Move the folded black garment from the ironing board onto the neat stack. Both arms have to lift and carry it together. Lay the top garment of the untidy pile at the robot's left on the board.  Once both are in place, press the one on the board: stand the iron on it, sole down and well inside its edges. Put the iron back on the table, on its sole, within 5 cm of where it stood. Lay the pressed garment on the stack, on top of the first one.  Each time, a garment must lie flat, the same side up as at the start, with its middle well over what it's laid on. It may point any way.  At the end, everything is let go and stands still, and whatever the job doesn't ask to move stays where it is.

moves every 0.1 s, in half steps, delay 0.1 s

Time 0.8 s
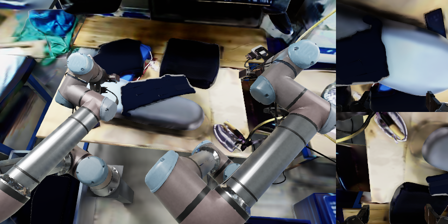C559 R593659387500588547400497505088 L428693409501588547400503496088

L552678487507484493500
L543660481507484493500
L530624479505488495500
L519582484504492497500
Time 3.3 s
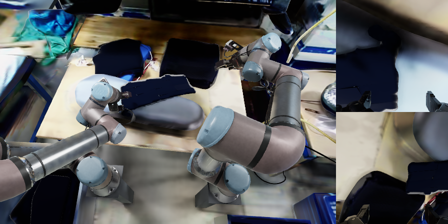C559 R572692433463585536409473470088 L436722407500586551401507487088

R343670588490468520500
R335676571490470520500
R328680558490470520500
R339668541490472519500
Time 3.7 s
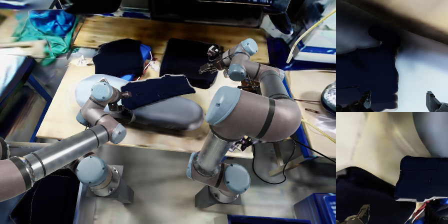C559 R551716446450582526417462459088 L436722407500586551401507487088

R371632527493478514500
R413590514494486509500
R448552507497492505500
R472528504
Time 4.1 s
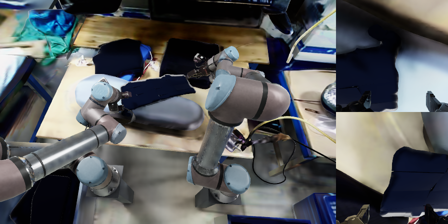C559 R537731449443580518423456453088 L436722407500586551401507487088

R486514503
R494506501
R496502503
hold
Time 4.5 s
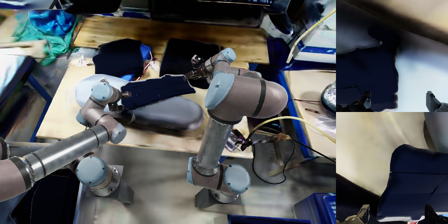C559 R535732449443580518424456453088 L436722407500586551401507487088

hold
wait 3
R500510500500500500460 L500508500500500500460
R500520500500500500460 L500514500500500500460
R498528500500500500460 L498520500500500500460
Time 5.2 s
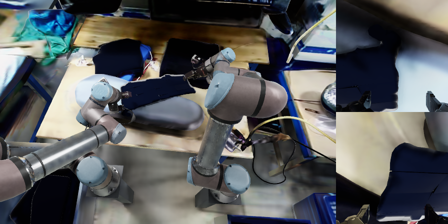C559 R535732450443580518424456453088 L436722407500586551401507487088

R498534500 L498524498
R496534499498500500473 L498524498500500500466
R496530499498500500488 L498522498500498500481
R498528498 L498520498500498500495
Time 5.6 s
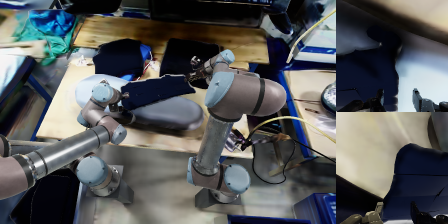C559 R535736450443580518424456453048 L436724407500586551401508487049

R498526498 L498520498
R500524498 L498518500
R500524498 L500518500
R500522498 L500516500
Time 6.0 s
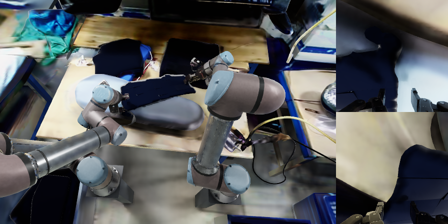C559 R535739450443580518424456453046 L436726407500586551401508486045

R500520498 L500514498
R500516498 L500512498
R500514498 L500510498
R499514496 L500510498
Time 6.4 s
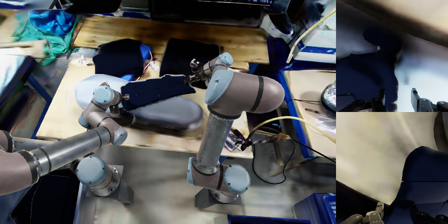C559 R535741450443580518424456453046 L436728407500586551401508486045

R499514496 L500510500
R499512496 L500510500
R500512498 L500508500
R500512498 L500508500
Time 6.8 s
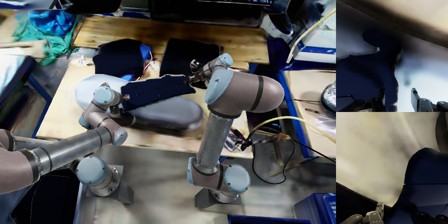C559 R535742450443580518424456453046 L436729407500586551401508486045

R500510498500500500460 L500508498498502500460
R500508498500500500460 L498508498498502500460
R500506498500500500460 L498508498498502500460
R500506498 L498506498
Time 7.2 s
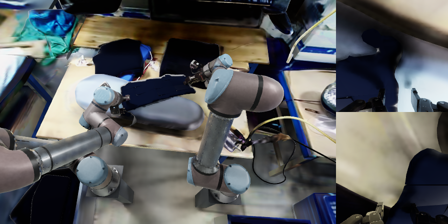C559 R535743450443580518424456453032 L436729407500586551401508487037

R499504496500500500469 L498504498500500500463
R499504496500500500485 L498504498500500500478
R500502498500500500490 L498504498500500500491
R500500498500500500490 L500502500500500500491
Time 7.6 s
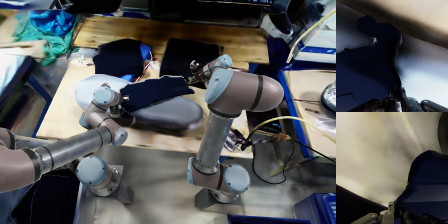C559 R535743450443580518424456453011 L436730407500586551401508487009

R500494500500500500490 L500498500500500500491
R500488500 L500494500
R500486500 L500494500
R500488500 L500494500
R500488502 L500494502
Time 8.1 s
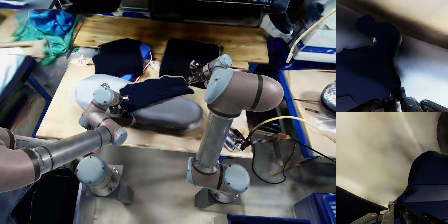C559 R535743449443580517424456453011 L436730407500586550401508487009

R501492504 L502494502
R501492504 L502494502
R501494504 L502496502
R500494502
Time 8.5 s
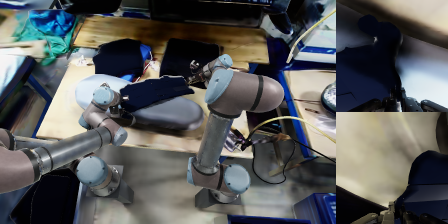C559 R535743449443580517424456453011 L436729407500586551401508487009

R500496502
hold
hold
hold
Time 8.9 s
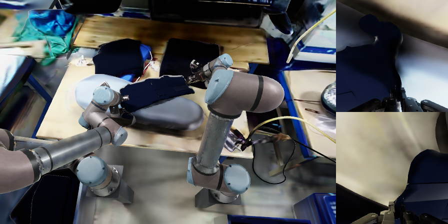C559 R535742450443580518424456453011 L436729407500586551401508487009

hold
hold
hold
hold
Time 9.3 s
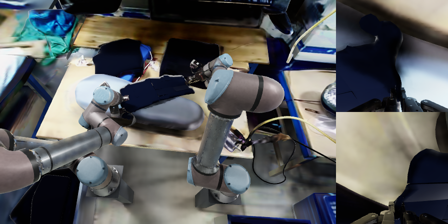C559 R535742450443580518424456453011 L436729407500586551401508487009

hold
R502490500505504493490
R502478502509508486490
R504466501514512479490 L498500498
R505466503514512479490
R507462503516514476490 L500498498
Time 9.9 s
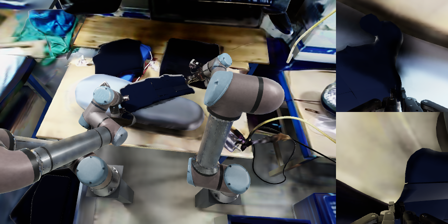C559 R535739450448582523420462454010 L436729407500586551401508487009

R507460503517514476490
R507456503519516474491
R507460503517514476491
R505458503517514476491 L500496502
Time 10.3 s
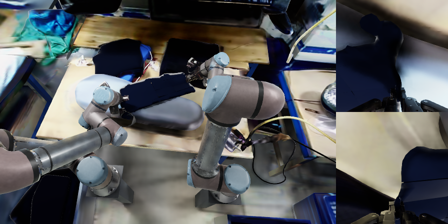C559 R536735450457585530415472456010 L436729407500586551401508487009

R505458503516514478492 L502494502
R505454503517514476492 L502492502
R504454501516514478492 L503490504
R502454500513512483492 L505480503
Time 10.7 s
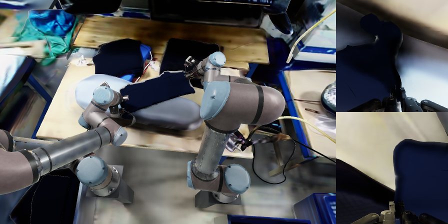C559 R536730451468586539410485460009 L436728407500586551401508487009

R500456498510508488492 L507470505
R498456498507506493492 L507462505
R495456497503502495492 L509456504
R493456497 L509452504
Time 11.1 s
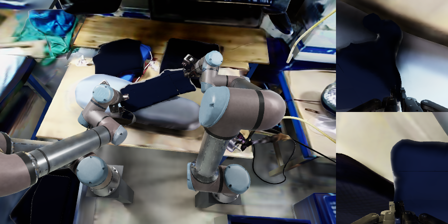C559 R536725450474586543408491462009 L436726407500586551401508487009

R496464499 L509462504
R494464499 L507460505
R496462499 L507460505
R493458497 L507456505
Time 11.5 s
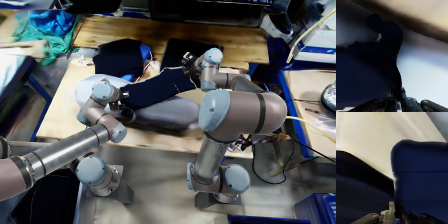C559 R535720450475586544408492462009 L437720407500586551401508487009

R493454497 L507452505
R493452497 L509450504
R495460497 L507460503
R498470498 L505472503
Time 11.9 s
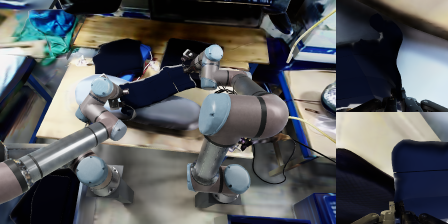C559 R534716450474586544408492462009 L438715408500586551401508487009

R498482500 L502482502
R500490500 L502490502
R500494500 L502494502
R500496500
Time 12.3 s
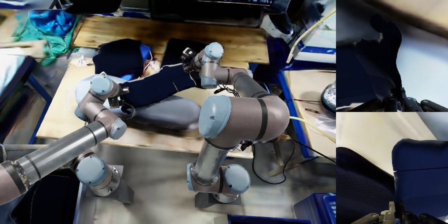C559 R534713450475586544408492462009 L438713408500586551401508487009

hold
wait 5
R506492507 L503494505
R511482512 L509484512
R516474519 L514476518
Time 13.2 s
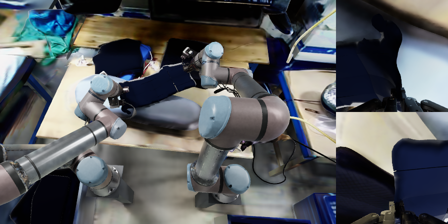C559 R534712450475586544408492463009 L439712408500586551401508487009

R521468522500502500492 L517470521
R521466524 L517466525
R519470521 L515470521
R521476520 L515474525
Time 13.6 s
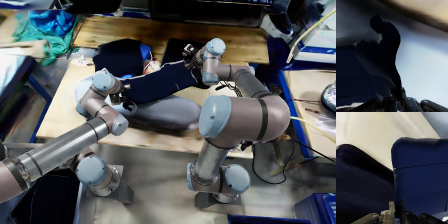C559 R536708453475586544407492463009 L441708411500586551401508487009

R523480522500502500492 L518480529500502502492
R525482523500504500492 L519482533
R528486525 L522484536500504500492
R528488525500506500492 L522484538
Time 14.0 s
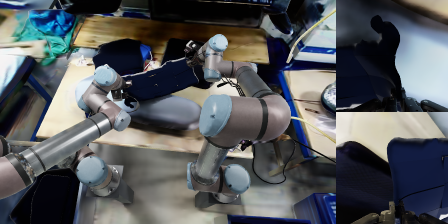C559 R539706455475586544407492464009 L443706414500586551401508487009

R524490519 L517486531
R524494517 L517490533498504500492
R524498517500506500492 L517496535498506500492
R526502517 L520498539498506500492
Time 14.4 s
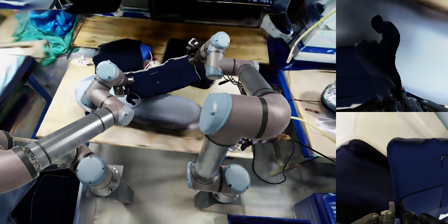C559 R542704457476586545406492466009 L446704419501586551401508489009

R526502519500506500492 L521500541500508500492
R528504519500506500492 L521502543500508500492
R524504516 L518502537500506500492
R524504517500506500492 L518502537
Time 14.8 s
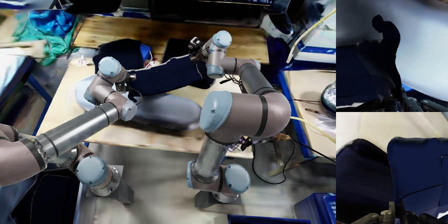C559 R544704459477586545406492468009 L448704423502586550401508492009

R524504517500506500492 L518502537500506500492
R526504519500508500492 L519502541500506500492
R528504519500508500492 L521502543500508500492
R528504519500508500492 L521502543500508500492
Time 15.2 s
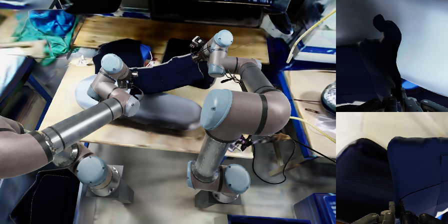C559 R547704461478586546405492470009 L450704427504586550400508494009

R526504517500506500492 L518502537500506500492
R526504517500506500492 L518502537
R526506517500506500492 L518502537500506500492
R528506519500508500492 L518502539500506500492
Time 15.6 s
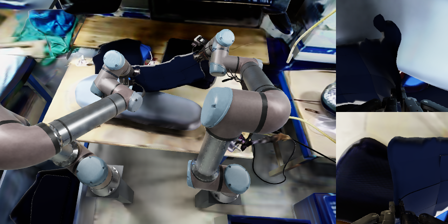C559 R550704463480586547404492473009 L453705432505586550400507497009

R528506519500508500492 L519502543500508500492
R528506519500508500492 L519504543500508500492
R524504517500506500492 L516502538500506500492
R526504517498506500492 L518504537
